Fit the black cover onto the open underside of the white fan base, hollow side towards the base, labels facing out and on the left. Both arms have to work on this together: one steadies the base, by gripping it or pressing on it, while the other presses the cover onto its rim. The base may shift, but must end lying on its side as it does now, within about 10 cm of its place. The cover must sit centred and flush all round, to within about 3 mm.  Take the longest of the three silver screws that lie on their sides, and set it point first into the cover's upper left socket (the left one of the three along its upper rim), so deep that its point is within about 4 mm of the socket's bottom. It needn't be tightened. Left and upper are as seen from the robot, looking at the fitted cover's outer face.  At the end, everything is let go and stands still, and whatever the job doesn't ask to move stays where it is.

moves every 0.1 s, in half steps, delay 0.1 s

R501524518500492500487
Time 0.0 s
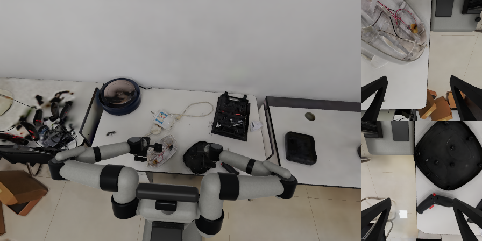C558 R545771351499600498507502600089e597683297 L455771360499600499493499400089e397683312

R498544540502482501487 L496498505
R497556544502478501493 L496498505
R489554541502476501487
R491556544500476500487e484532539
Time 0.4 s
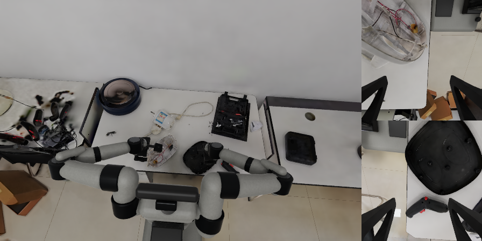C558 R547781359500600499494501600070e595688301 L455771360499600499493499400089e397683312

R491554544500478500493e481532540
R489552547502478501488
R490548554504478500487
R492546546502480501493
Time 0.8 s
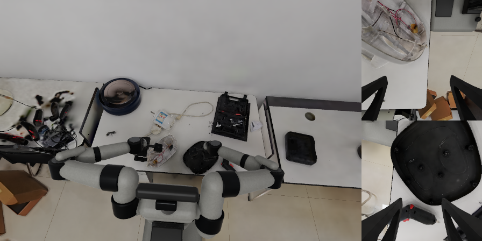C558 R547793367501600498479502598048e593695308 L455771360499600499493499400089e397683312

R489528526501486503500
R489520526504490502487
R492520529504488500487
R494522530504490502493
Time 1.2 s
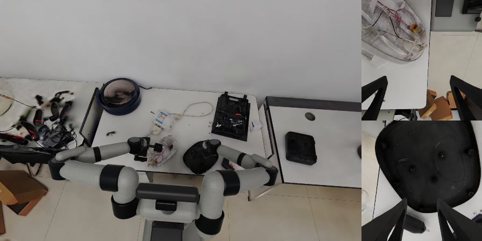C558 R547800371501600498471502596035e590700311 L455771360499600499493499400089e397683312

R492516525502492501500
R493510523502492501500
R490506520504492502500
R493504517
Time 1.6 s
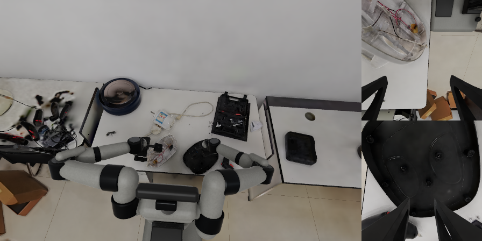C558 R546804374501600498466502594035e589703313 L455771360499600499493499400089e397683312

R494504515502496501500
R493502517
R492502518504496502500
R494502515
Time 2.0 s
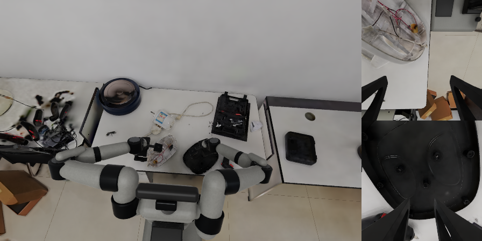C558 R546805376501600498464502593035e588704314 L455771360499600499493499400089e397683312

R495502513
R495496513
R493494512
R493492512
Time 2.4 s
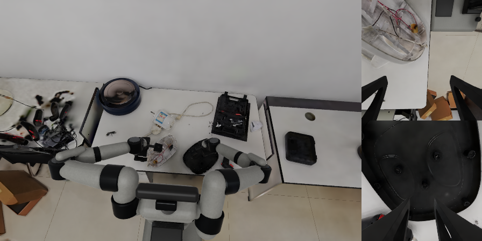C558 R546806376501600498464502593035e588705314 L455771360499600499493499400089e397683312

R494494510
R494494510
R495494507
R496496505
R498498504
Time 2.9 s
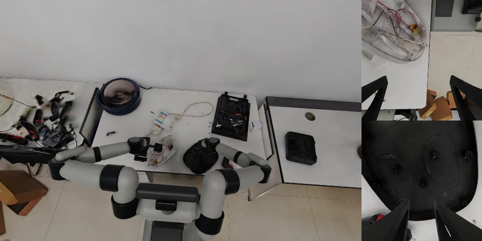C558 R546806377501600499464501593035e587706315 L455771360499600499493499400089e397683312

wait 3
R497522501
R497538501
R495544496
R497538492
R497530497
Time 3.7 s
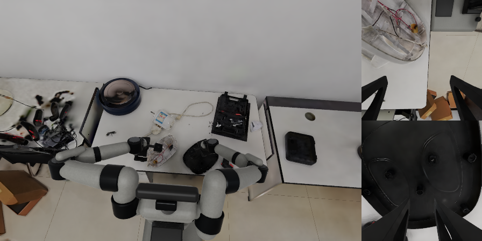C558 R545812377501600499463501593035e586709316 L455771360499600499493499400089e397683312

R500524500
R501520498
R501514498
R501512498
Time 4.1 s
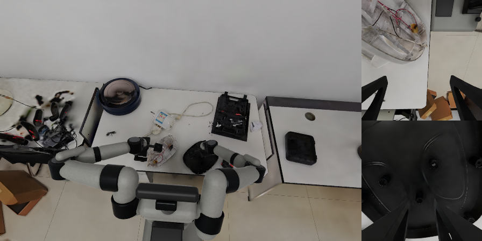C558 R545816377501600499463501593035e584712316 L455771360499600499493499400089e397683312

R501512498
R501514498
R502514496
R501512498
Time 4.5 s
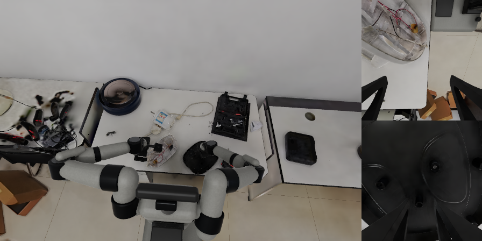C558 R545818377501600499463501593035e584713316 L455771360499600499493499400089e397683312

R501510498
R501506498500498500465
R501504498498498499465
R503502499498500499480
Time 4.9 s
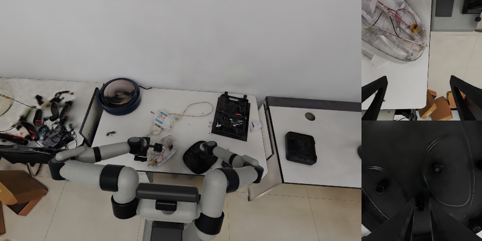C558 R545819377500600500462501593015e583714317 L455771360499600499493499400089e397683312

R505502498498500499485
R503502497498500499485
R503502497500500500485
R503502497
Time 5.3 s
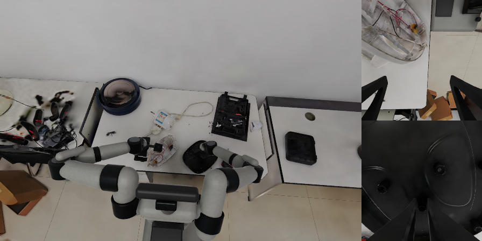C558 R545819378500600500462500593015e584713317 L455771360499600499493499400089e397682311

R503502497
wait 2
R498472495496504500490 L519496501506510492500
R497442492493508501490 L538492503512518481500
R493430491488514504490 L544488503516522476492
R502436496485520505490 L544492499514522478492e499476482
R501448487481522505490 L541492500514520478491e502474486
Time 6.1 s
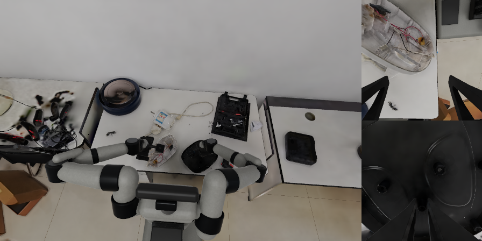C558 R543809375497600491470508595015e585709316 L464769361515599508479511403081e396681309

R497456481480524507490 L542484509516520478500
R492458482480524507490 L544480514520522478493
R494458482478526506490 L541488506517522479500
R494458482478526506490 L542490504516520478494
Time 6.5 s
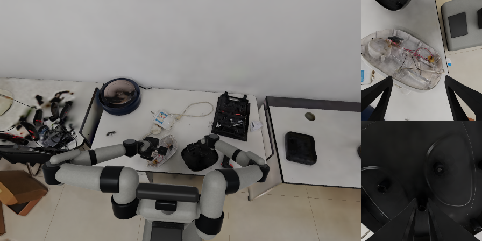C558 R542801370490596475488524596015e587706316 L474766362534593516465528410071e396678307

R492458484477524508490 L542490502514520478500e506490502
R492458482477524508490 L541490506516522478493e508490506
R492458482478526506490 L544484509517522479495
R492458482478524506490 L554478510519524475493
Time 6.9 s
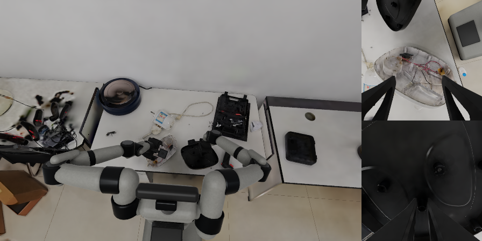C558 R541795366481591464502537593015e587704316 L480765363548586518459540418063e396678307

R491458481477524508490 L550486504516524476500
R491458481477526508490 L544492503516522478493
R492458482477526508490 L547490502514522478500
R494472489487514505490 L532494500509514484500
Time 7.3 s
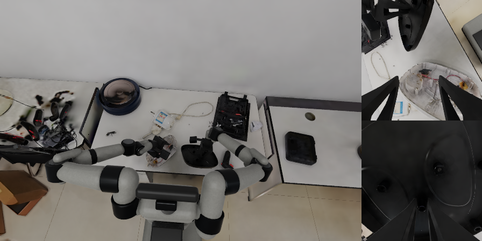C558 R539788362469583454515552584015e588702316 L490761364564575518454556431054e397681310

R495474491488512504490 L526496500508512486500e510506517
R492472488485514505490e498480504 L530494500510514487500e509508519
R493470491487516505490e498476504 L532492500510514487500
R501482498493510501490 L523490503508508490500
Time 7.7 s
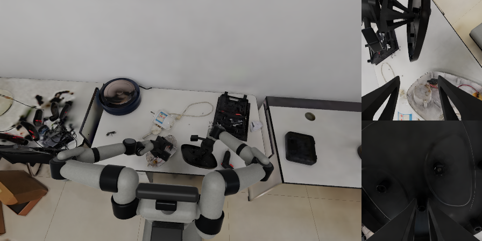C558 R538783360463578449520560577015e588700316 L495760365572568517454564438054e398683313

R499486497495508502490 L519496497504508491491
R499488493493508501490 L515498500503508493491
R497486492493508501490 L518498499505508493500
R498484495493508501490 L516496498505506493500
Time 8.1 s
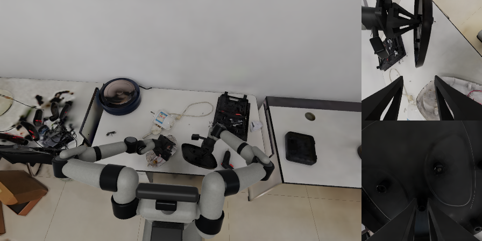C558 R538782359460576448524563574015e588698316 L498759365575564515454568443044e398685314

R498484495492508503490 L514498497503506493500
R497484497494506504490e497480503 L513498499503506493500
R497484497495506502490e496478505 L515496500505506493500
R499486502497506501490 L513496499505504493500
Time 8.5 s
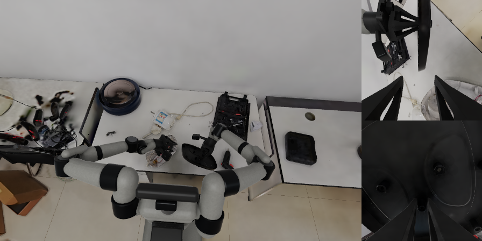C558 R538780357457572446526567569015e588697316 L500759365578561514455571446044e399686316

R498488506 L507498499
R498494504 L503500497
R498496504
R499496502 L503500497
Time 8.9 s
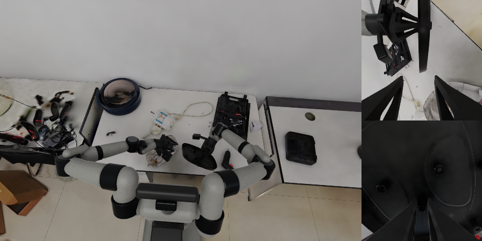C558 R537779357456572446526568569015e588696316 L501759365579560514455572447044e399687316

R499496502 L503500497
R499496502 L503500497
hold
hold
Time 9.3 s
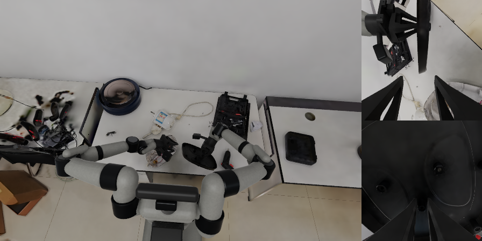C558 R537779358455572447526567569015e588696316 L501758365579559514456572447044e399688317

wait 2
L520516500
L532528500
L532526502
L523522501
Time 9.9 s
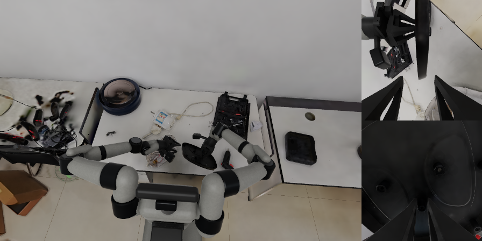C558 R537779358455572447526568569015e588696316 L506762365580558514456573448044e401691319

L521520502
L519520501
L514518502
L506512502
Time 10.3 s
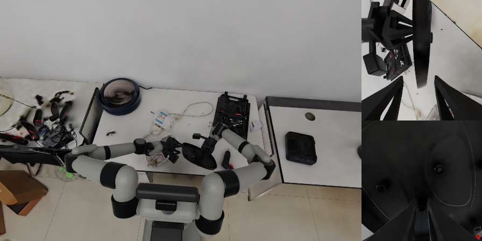C558 R537779358455572447527568569015e588696316 L510765365580558514456573448044e403695322

L504510502
L505510504
L507512503
L506512502
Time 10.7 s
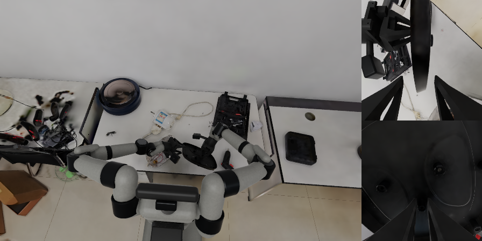C558 R537779358455572447527567569015e588696316 L512766365580558514456573448044e404697323

L506510502
L505510504
L503508503
L498506504499498502460
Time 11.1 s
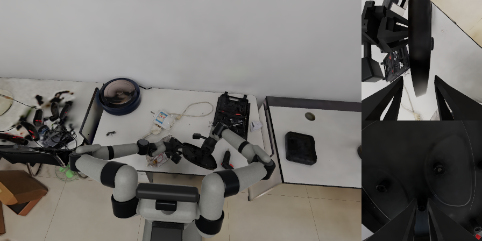C558 R537779358455572447527567569015e588696316 L513767365580558514456573448044e404698324

L497504503499498502460
L497504503499498502471
L497502503499500502484
L497502503499498502484
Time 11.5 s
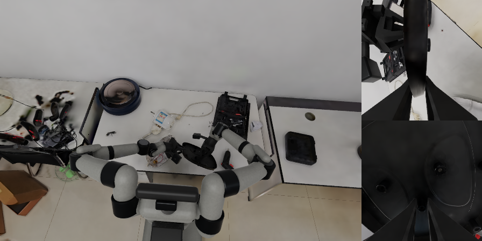C558 R537779358455572447527567569015e588696316 L513768365580559514455572447017e405699324

L497502501499500502484
L498502504
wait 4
R500500500500500500521
R500500500500500500521
R500500500500500500519
L503496497
L503496499
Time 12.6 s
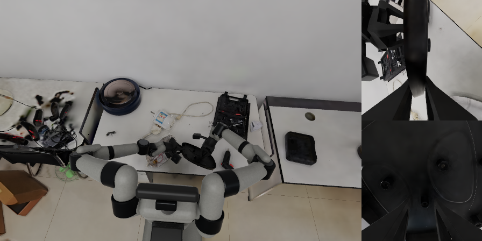C558 R537779358455572447527567569035e588695316 L512769366579560514455572447017e405699324

L503496499
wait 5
R507488509
R514476519
R525466530502496501500 L489512489490490492490
R531468535506494500500 L480522481479482487490
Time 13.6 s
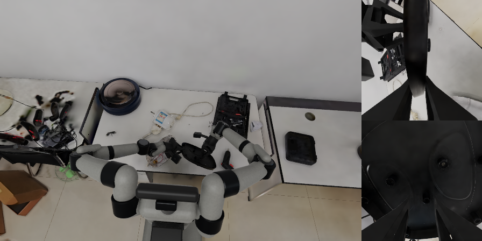C558 R540775360455571446526568569035e588694317 L513768366580558514458572445017e404699323

R533470535508492501500 L472532473474478485490
R533470535507490503500e490470509 L468536474473478487490
R537470541509488504500e487468510 L470532473474478485490
R534468542510488506500 L470530473474478485490
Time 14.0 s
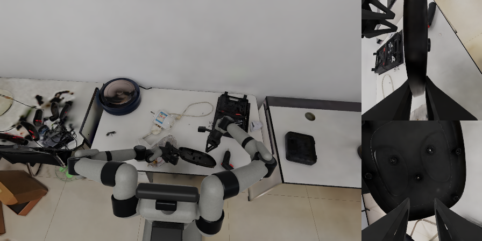C558 R548770367457573448521565573035e587690318 L507774361584552517475564428017e402702319

R521470543513482510507 L468532474474478485490
R523478544514480508507 L468532474474478485490
R520486541512480507508 L470530474473478487490
R511488541514480508505e478492521 L470530474473478487490
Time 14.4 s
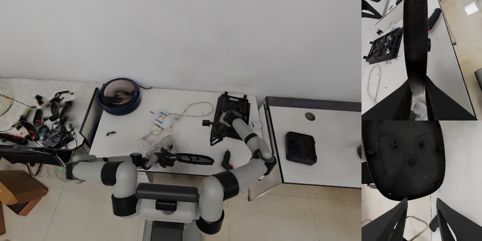C558 R552764376458576450507558581043e585688320 L502779357586546521494552415017e399705315

R497496538514480508507e475492524 L469528476474478485490
R491496537514480508506 L468528478474478485490
R476496542518480510508 L468528478473478487490
R471504538516480509505 L469524481474478485490
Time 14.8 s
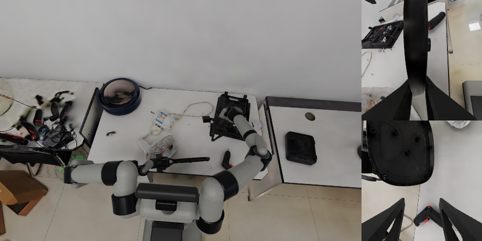C558 R551762384460578452492549587052e581688324 L497784353587541527512535407017e398707312

R464516529511480509507e469510528 L469522481474478485490
R456522527511480509505e465510531 L466524482474478485490
R443522528513480510507 L468520484474478485490
R437516532516480509505 L467520486474478485490
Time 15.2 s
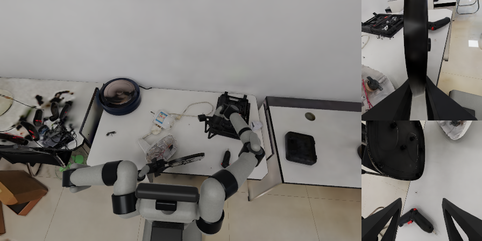C558 R543765389461579453477541588060e576691329 L492788350587537533529514405017e396709308

R435524525514482508506 L467516491476478486490e489508474
R438534520512484507500 L467516491475480487490e489508474
R435534516510484506505e459516526 L468518483471480486490
R430532517510484506500e454514527 L475512483473482482490
